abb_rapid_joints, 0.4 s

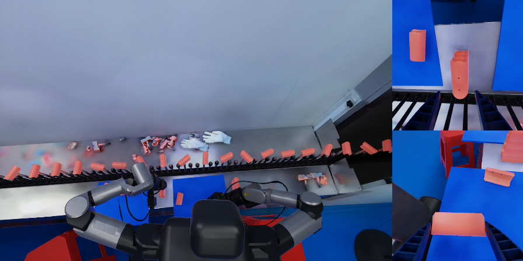R joints -50 -72 80 -124 68 -32 15, 157 -36 89, -25 75 -61, 96 29 -5, 76. L joints -61 94 -63 -134 -92 -69 28, 260 254 145, 0 -8 -100, -9 99 -8, 49. Camera 58 26 1291, 45 2 -89, 2 -100 -1
T_ROB_R: MoveAbsJ [-49.6,-72.3,79.5,-124.0,67.6,-32.3,14.7], vmax, fine, tool0;
T_ROB_R: g_MoveTo 75.7;
T_ROB_L: MoveAbsJ [-61.2,93.9,-63.5,-134.2,-91.7,-68.6,27.6], vmax, fine, tool0;
T_ROB_L: g_MoveTo 48.7;

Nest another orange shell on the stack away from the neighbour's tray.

T_ROB_R: MoveAbsJ [-49.5,-73.2,79.3,-123.5,65.7,-33.1,18.1], vmax, fine, tool0;
T_ROB_R: g_MoveTo 65.1;
T_ROB_L: MoveAbsJ [-61.3,94.0,-63.4,-134.3,-91.7,-68.6,27.7], vmax, fine, tool0;
T_ROB_L: g_MoveTo 49.8;
